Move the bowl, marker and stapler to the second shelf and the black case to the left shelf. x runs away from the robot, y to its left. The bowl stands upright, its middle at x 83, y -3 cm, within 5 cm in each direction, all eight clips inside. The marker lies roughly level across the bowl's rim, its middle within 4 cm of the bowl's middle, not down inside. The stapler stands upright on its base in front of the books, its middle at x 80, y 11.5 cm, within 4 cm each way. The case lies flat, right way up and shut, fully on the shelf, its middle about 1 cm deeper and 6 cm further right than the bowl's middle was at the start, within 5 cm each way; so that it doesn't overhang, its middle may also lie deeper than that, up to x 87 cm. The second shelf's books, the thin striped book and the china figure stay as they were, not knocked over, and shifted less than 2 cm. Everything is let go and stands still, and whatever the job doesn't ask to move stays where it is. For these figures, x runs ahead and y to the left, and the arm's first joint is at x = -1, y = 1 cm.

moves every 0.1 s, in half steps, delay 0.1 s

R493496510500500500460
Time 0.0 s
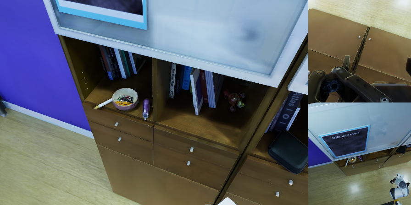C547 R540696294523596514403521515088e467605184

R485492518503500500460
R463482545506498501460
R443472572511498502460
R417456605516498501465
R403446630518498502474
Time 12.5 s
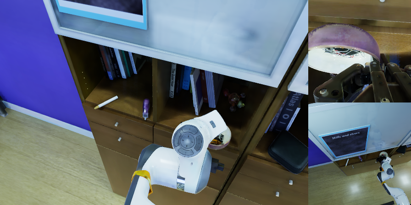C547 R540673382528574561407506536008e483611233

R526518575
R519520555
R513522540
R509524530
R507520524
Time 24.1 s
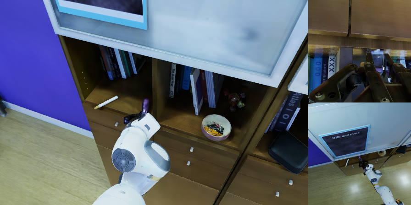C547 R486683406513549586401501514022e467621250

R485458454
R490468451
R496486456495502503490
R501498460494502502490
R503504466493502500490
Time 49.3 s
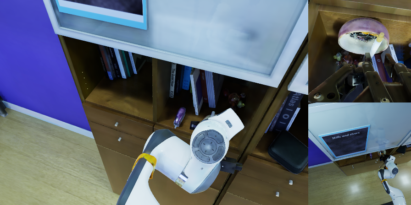C547 R547665371527572564404511527036e477609228

R487504370495490482525
R512506381494492470516
R536508391493494459507
R569512422490494448500
R595518450489492439500
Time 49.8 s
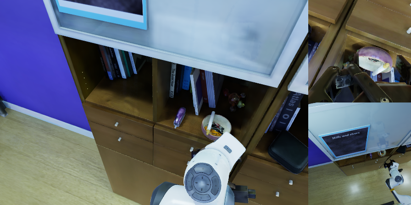C547 R552668349540570559409537518062e484605208

R609524477486492439500
R615528492485494437500
R614530505486496442500
R614524512487496443500
R614520520488496445500
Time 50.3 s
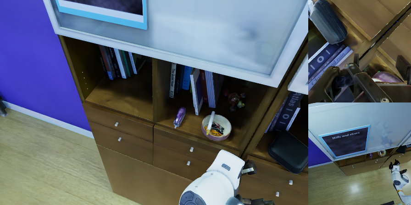C547 R570673340562556555431572505062e484605210

R612516524490494448500
R613516525490494448500
R617518523489494446500
R614518522490496448500
R608516524491496453500
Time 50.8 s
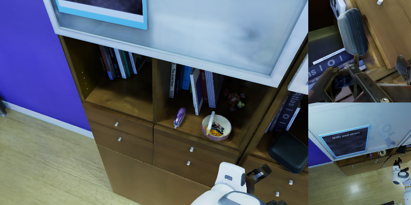C547 R588677338576536555461592493062e485608221

R590512527494496460500
R578512523496498466500
R559508522498498477500
R547506521500500486500
R534502520503500493500
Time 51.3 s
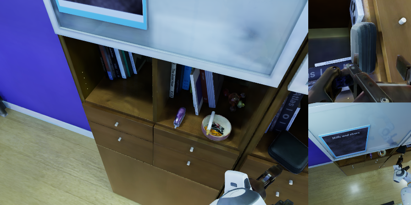C547 R599680339580523555481597486062e487610229

R527498518
R522498517
R522498517
R520500515
R519500516
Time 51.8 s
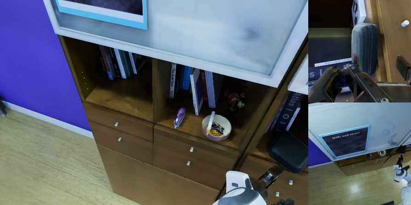C547 R600679339580522556483598487062e487611231

R518502515
R512502511
R507502507
hold
hold
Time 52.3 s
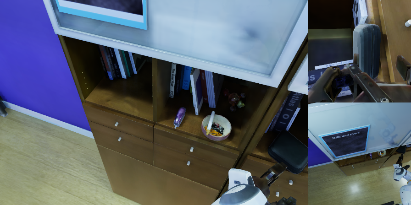C547 R602680342581521555483598488062e488612233

R498498497
R498498497
R498498497
R498498497
R498498497
R498498497
R496498498
R496498498
R496498498
R496498498
R496500498
R496502498
R496502498
